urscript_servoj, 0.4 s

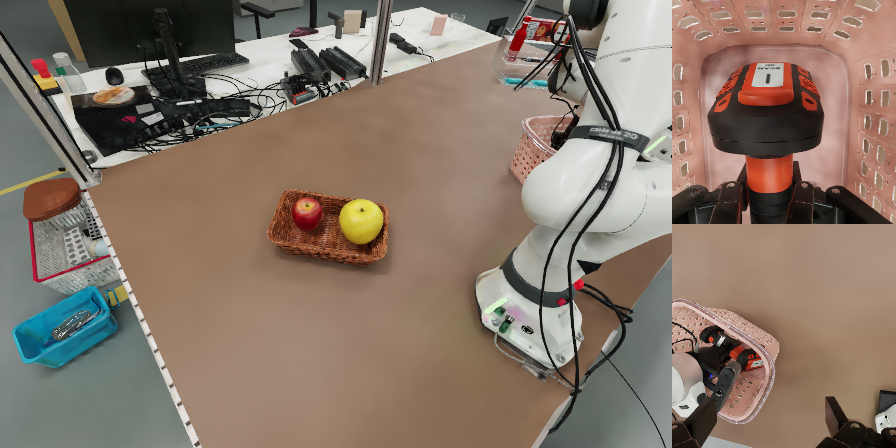R joints 19 -48 10 -150 27 103 19, 231 -289 370, -12 31 -94, -3 -95 -31, 88. L joints -39 36 -35 -115 31 140 26, 177 -46 51, -1 0 -100, -87 49 1, 34. Camera 2 1096 671, 48 -46 -75, -63 -77 8
servoj([0.3325, -0.8436, 0.1768, -2.6232, 0.4681, 1.8019, 0.3341]) # right
rq_move(0) # right
servoj([-0.6790, 0.6197, -0.6088, -2.0020, 0.5463, 2.4445, 0.4536]) # left
rq_move(157) # left

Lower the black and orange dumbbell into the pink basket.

servoj([-0.6977, 0.6190, -0.5924, -2.0002, 0.5465, 2.4538, 0.4475]) # left
rq_move(82) # left
